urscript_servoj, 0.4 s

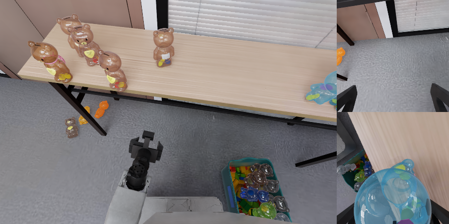R joints -26 -81 26 94 -6 -39 87, 508 -525 889, 3 22 -98, 86 -51 -9, 82. L joints -32 7 -11 -118 -6 34 -3, 398 144 606, 79 -8 -60, -20 -97 -13, 89. Torso joints -453. Base. Camera 159 58 1321, 48 0 -88, 0 -100 0
servoj([-0.4559, -1.4190, 0.4533, 1.6469, -0.1053, -0.6791, 1.5149]) # right
rq_move(24) # right
servoj([-0.5593, 0.1275, -0.1992, -2.0682, -0.1022, 0.5854, -0.0546]) # left
rq_move(3) # left
set_torso([-0.453])
set_base([0.000, 0.000, 0.0000])

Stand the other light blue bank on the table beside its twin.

servoj([-0.5004, -1.4263, 0.5266, 1.6333, -0.1475, -0.6614, 1.4574]) # right
rq_move(55) # right
set_base([0.000, 0.000, -0.0002])
